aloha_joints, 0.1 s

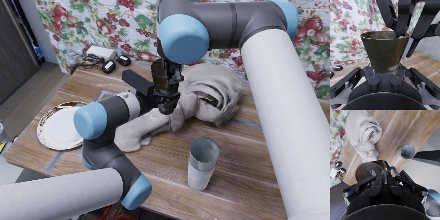R joints -160 -79 69 -86 -88 77, 507 87 408, 8 6 -100, -83 -54 -10, 5. L joints -211 -92 134 -203 -84 -2, 545 106 334, 85 -40 -34, -42 -91 0, 67. Camera 24 -45 873, 62 19 -76, 29 -96 0
[-3.684, -1.597, 2.345, -3.537, -1.465, -0.043, 0.79, -2.786, -1.374, 1.213, -1.503, -1.544, 1.347, 0.06]

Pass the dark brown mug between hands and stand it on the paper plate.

[-3.685, -1.597, 2.346, -3.537, -1.464, -0.043, 0.32, -2.786, -1.374, 1.213, -1.503, -1.543, 1.347, 0.05]
